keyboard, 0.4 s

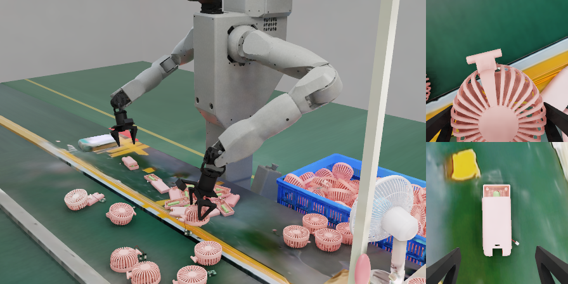R -420 789 2148, 21 89 -40, -87 -1 -50, 73. L -56 795 1468, -32 94 -10, -31 -1 95, 84. Base. Head 21 62. Camera 895, 0 34 94, 100 0 0

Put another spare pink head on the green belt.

L> a66 r14 s24 k1 q4 j1 x41
